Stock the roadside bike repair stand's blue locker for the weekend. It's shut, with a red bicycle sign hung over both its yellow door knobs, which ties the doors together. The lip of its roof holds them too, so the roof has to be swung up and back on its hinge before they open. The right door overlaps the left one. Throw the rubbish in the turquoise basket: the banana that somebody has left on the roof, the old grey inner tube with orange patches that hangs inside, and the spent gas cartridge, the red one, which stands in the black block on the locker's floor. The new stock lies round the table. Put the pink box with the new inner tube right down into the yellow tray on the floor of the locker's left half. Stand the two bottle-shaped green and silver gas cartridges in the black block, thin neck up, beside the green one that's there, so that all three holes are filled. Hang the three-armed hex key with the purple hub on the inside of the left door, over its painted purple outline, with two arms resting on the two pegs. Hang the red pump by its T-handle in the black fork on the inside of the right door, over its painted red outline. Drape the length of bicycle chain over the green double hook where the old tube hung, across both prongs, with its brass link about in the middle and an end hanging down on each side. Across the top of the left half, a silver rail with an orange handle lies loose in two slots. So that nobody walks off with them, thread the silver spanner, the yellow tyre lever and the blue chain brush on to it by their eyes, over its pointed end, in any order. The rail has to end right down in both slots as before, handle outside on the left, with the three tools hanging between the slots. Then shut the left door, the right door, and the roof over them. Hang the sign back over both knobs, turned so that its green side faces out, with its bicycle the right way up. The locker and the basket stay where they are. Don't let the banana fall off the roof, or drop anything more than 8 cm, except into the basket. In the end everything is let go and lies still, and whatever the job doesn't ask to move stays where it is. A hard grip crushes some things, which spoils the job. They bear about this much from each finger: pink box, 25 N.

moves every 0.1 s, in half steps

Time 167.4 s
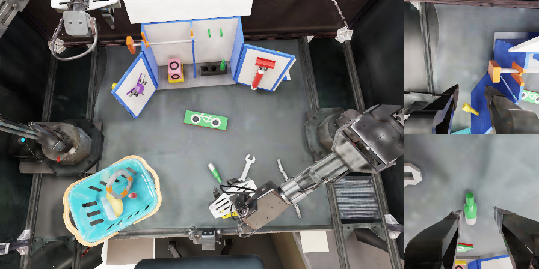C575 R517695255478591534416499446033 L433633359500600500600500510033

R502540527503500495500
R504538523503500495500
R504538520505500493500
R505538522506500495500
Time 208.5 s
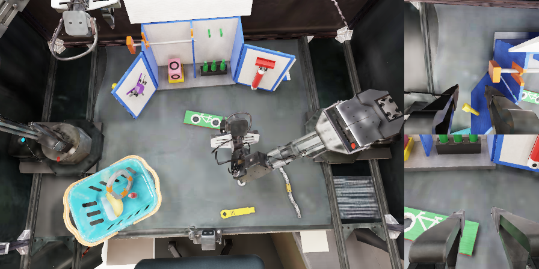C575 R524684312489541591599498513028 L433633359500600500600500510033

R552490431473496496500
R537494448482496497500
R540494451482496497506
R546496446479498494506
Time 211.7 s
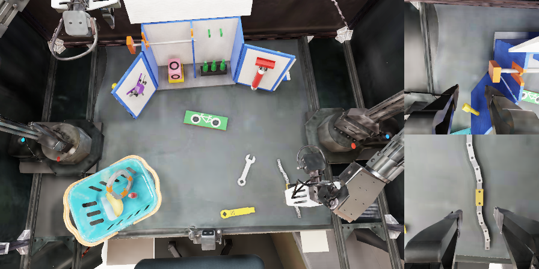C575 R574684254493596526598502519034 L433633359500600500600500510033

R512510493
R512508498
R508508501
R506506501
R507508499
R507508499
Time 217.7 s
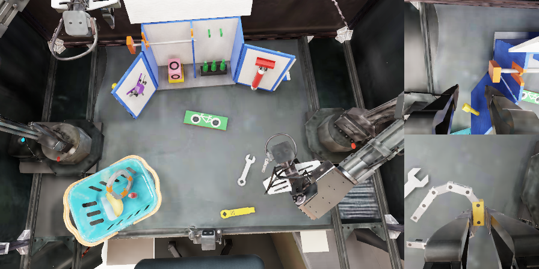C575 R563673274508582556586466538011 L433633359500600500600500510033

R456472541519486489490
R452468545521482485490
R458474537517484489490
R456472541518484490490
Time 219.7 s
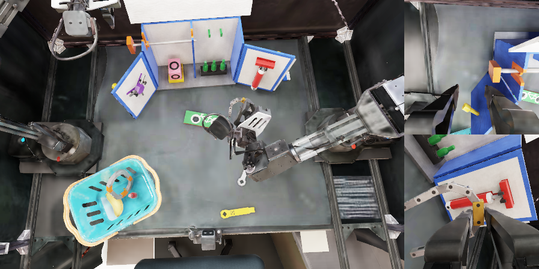C575 R531654315495535594535413534012 L433633359500600500600500510033

R463482544518482487490
R461480550521484488490
R455478556524480485490
R463484546518484487490
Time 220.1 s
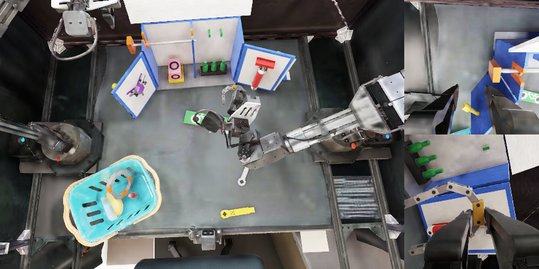C575 R525651325488524596523406527012 L433633359500600500600500510033

R464482551520484486490
R458480556523478484490
R465484545518482487490
R465484552518482487490
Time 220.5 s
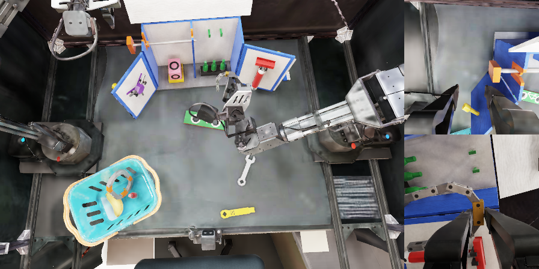C575 R519648334480515597512402518012 L433633359500600500600500510033

R461482559524480485490
R467486545519482489490
R473486549518484487490
R474490547518482487490
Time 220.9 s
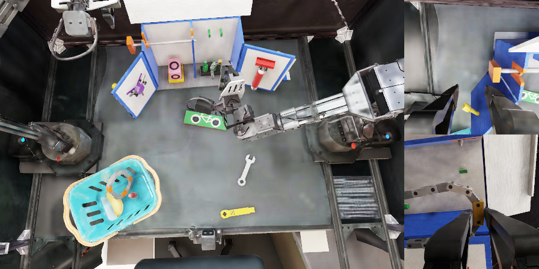C575 R515647343471506596502400507012 L433633359500600500600500510033

R476488546517482489490
R484490534512488493490
R489490515507494496490
R493490504
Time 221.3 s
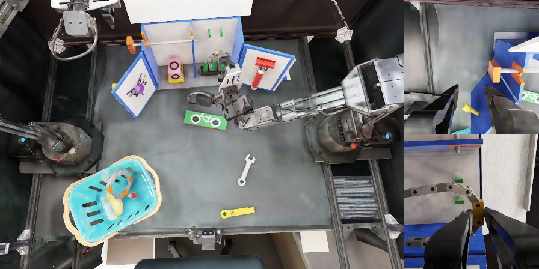C575 R513646349466502594497400501012 L433633359500600500600500510033

R493492511
R493494519
R493494526
R495494525
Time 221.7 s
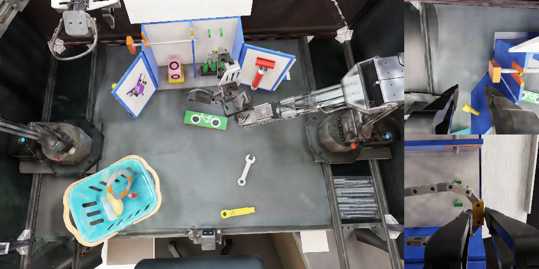C575 R512646352466501594496400500012 L433633359500600500600500510033

R493496516
R492494515
R493494516
R493494516
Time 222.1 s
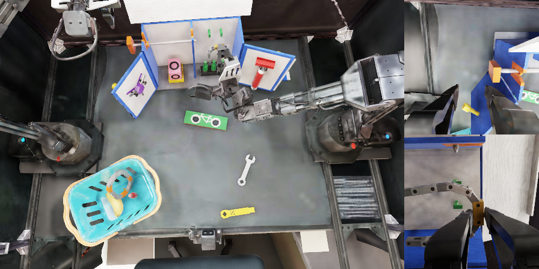C575 R512646354466501594495400500012 L433633359500600500600500510033

R492492512
R491494505
R490492501
R492492499
R492492499
R492492499
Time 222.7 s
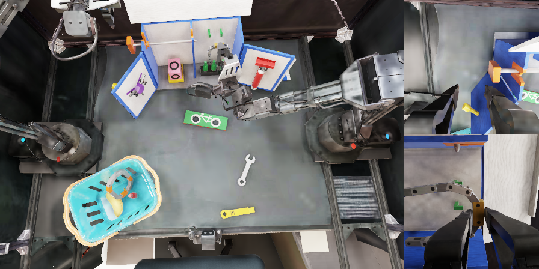C575 R512646356466501594495400500012 L433633359500600500600500510033

R494492499
R496492501
R497494500
hold
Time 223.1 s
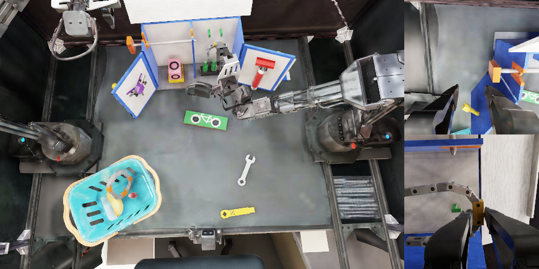C575 R511645356465501594496400500012 L433633359500600500600500510033

hold
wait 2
R499500524
R494500549
R495500566
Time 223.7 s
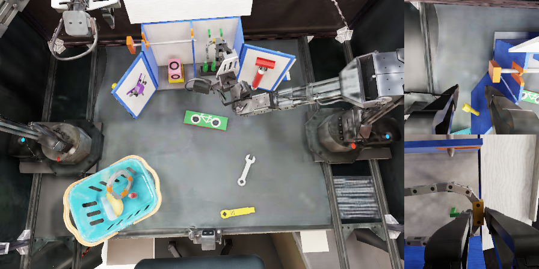C575 R511645359465501594497400500012 L433633359500600500600500510033

R495502569
R497502544
R495500535
R493500532
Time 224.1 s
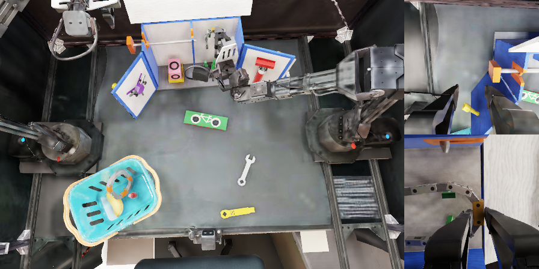C575 R510645369465501594497400500012 L433633359500600500600500510033

R494500534
R500502531
R500502516
R498500504
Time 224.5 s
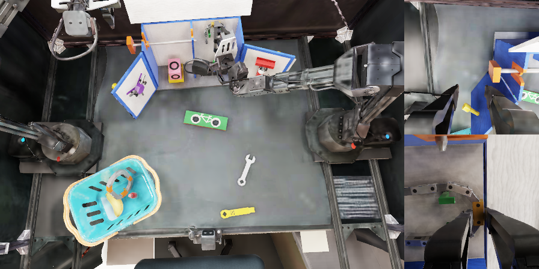C575 R510645374466501594497400500012 L433633359500600500600500510033

hold
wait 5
R500508500
R500516500
R501518502
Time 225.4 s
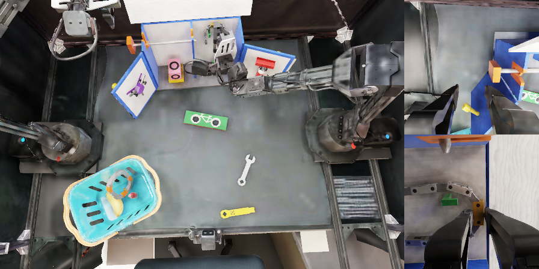C575 R509646374465501594497400500012 L433633359500600500600500510033

R502520499
R503520497
R504520499
R504518499
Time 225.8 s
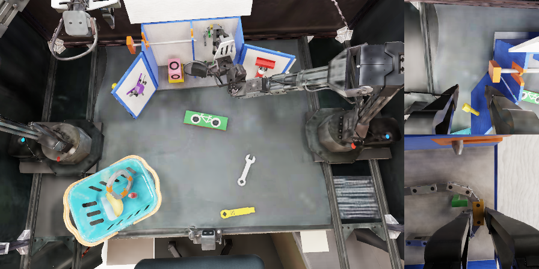C575 R509649374466500594498400500012 L433633359500600500600500510033

R504514499
R507512499
R506510498
R507508499
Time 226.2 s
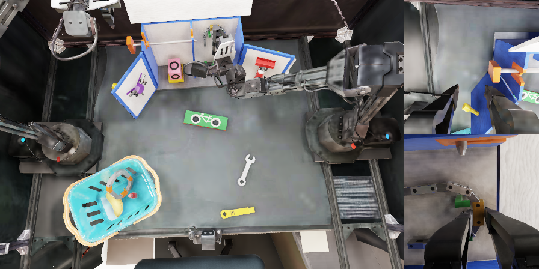C575 R509649374466500594498400500011 L433633359500600500600500510033

R506510498
R504508499
R503504500
hold
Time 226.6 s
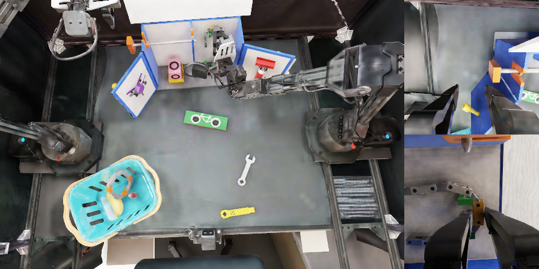C575 R509650374465500594497400499011 L433633359500600500600500510033

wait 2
R503502500498500501514 L530502501
R503500500498500501512 L559506503
R508500478500500500509 L571522504
R514498454 L567536502
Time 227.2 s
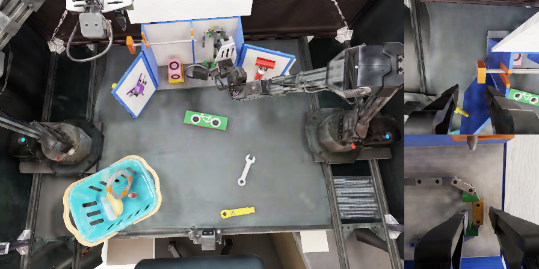C575 R510651372465501594496400500022 L442636359500600500599500510033

R518494441 L538552502
R520484436 L517562502
R516488435492482506500 L503568500
R513488437486468509500 L502570499
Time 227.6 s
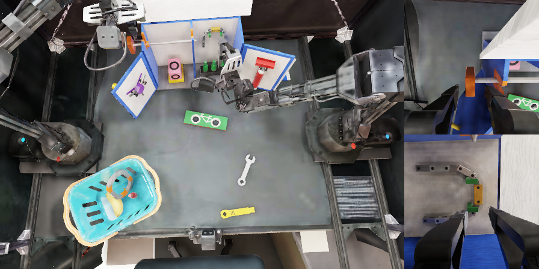C575 R514652363464502593497400501022 L445645360500600500600500510033

R513492440481462508500 L500548497
R511498439478460508500 L500522497
R510500434477460506506 L500508497
R509502430477458506506 L500502497
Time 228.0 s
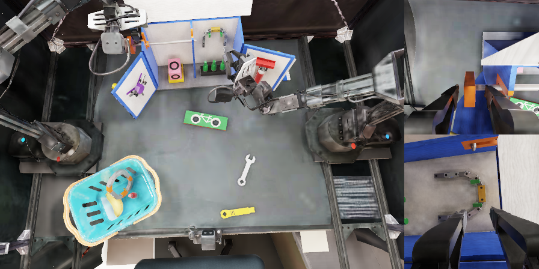C575 R517651352441512580501401516026 L445651360500600500600500510033

R509504430475460508505 L497502497
R511508429474460506500
R509512427473462502500
R510514424473462502500
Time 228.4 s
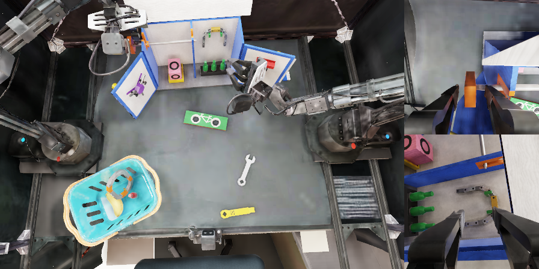C575 R519652341425521562500405532029 L445651360500600500600500510033

R511518423472464500500
R513518422472464497500
R513520419472464495506
R512522414471464493506
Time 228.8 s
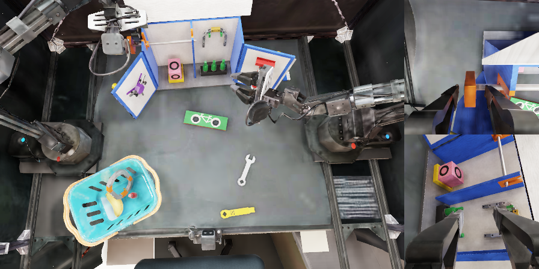C575 R522654328414530541492412548033 L445651360500600500600500510033

R514526413471464487505 L500500500500500500474
R514528410472464485500 L500500500500500500474
R515528412473466481500 L500500500500500500486
R515528412475468479500 L500500500499498498494
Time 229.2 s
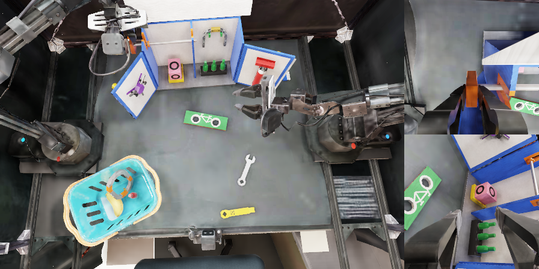C575 R524657316410540520478422558037 L445651360500600500600500510014

R516532413475468474500 L498500501500500500494
R518530415478470471500 L500500500500500500494
R516528419480472467505
R510522419482474469505
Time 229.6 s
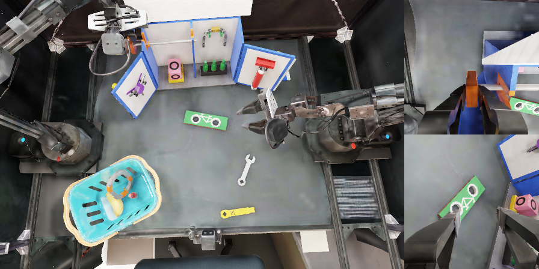C575 R529664300419558495453439563040 L445651359500600500600500510014

R508522423486474465500
R508522423491474464500
R508524425494476461500
R509526427498476460500
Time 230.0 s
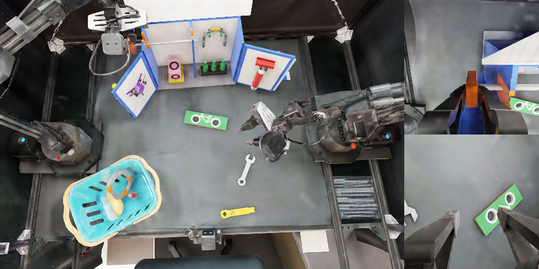C575 R532668288435574481432456559041 L445651359500600500600500510014

R509526430502476459500
R508524431505478459500
R507524434508480460500
R509526435511480460500
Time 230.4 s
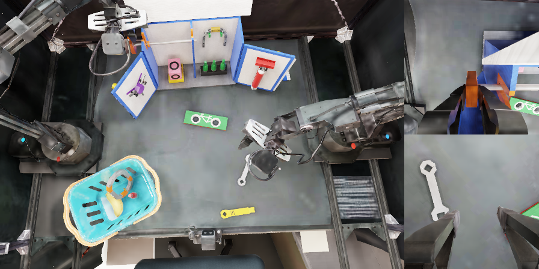C575 R534674277459588477417474549041 L445651359500600500600500510014

R508528438515482462500
R508528441516484463500
R502516459512488477500
R502516465512488480500
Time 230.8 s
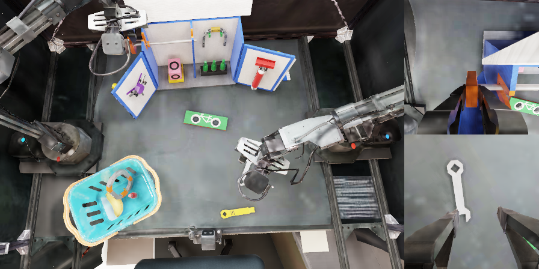C575 R536678269477596482410487542041 L445651359500600500600500510014

R500516469513492481500
R502518467515492480500
R502512475510492487500
R499510480508494488500
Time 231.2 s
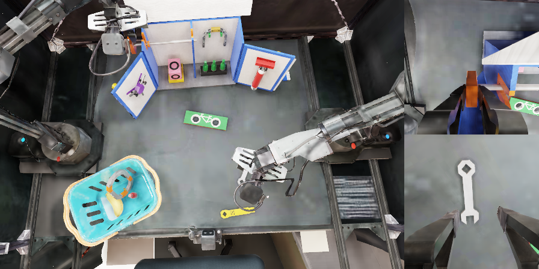C575 R538682266490599490408494538041 L445651359500600500600500510014

R498510486509496489500
R498510486509496489500
R500512484509496489500
R498512486509496489500
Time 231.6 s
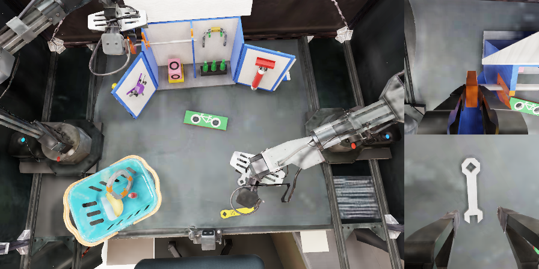C575 R538685265497600496407498538041 L445651359500600500600500510014

R498510486508496491500
R497504487505496493500
R498500488
R498498488
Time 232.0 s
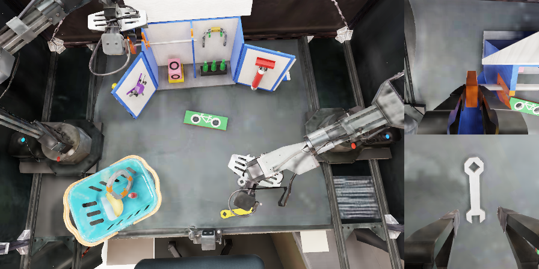C575 R539686265500600499407501538041 L445651359500600500600500510014

R497496490
R497496490
R495496488
R497496490
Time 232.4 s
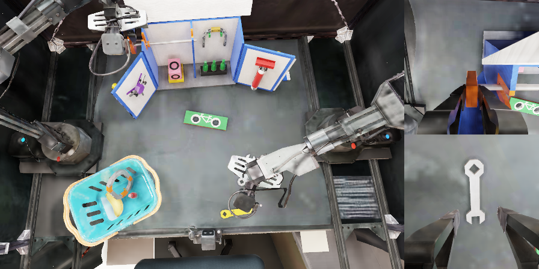C575 R538686264500600499407501537041 L445651359500600500600500510014

R499498496
hold
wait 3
R503526510
R506546516
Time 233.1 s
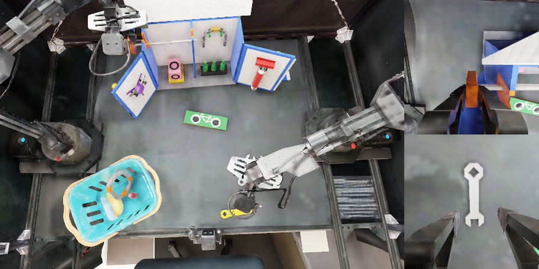C575 R538687263499600498407500536041 L445651359500600500600500510014

R512558524
R512544524
R509540521
R511538517
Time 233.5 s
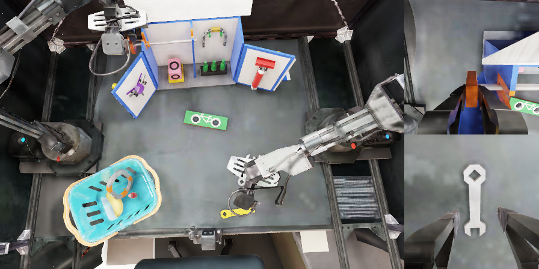C575 R538694264499600498406500535041 L445651359500600500600500510014

R510538518
R510534515
R510530515
R510526515
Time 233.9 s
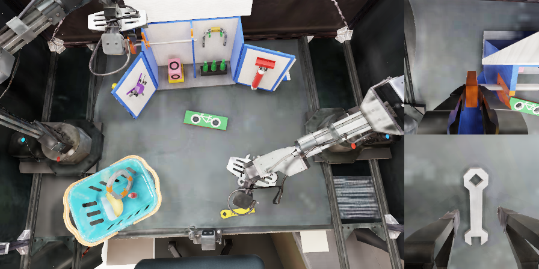C575 R538699265499600498406500535041 L445651359500600500600500510014

R508524516
R511524517
R511524517
R510518515
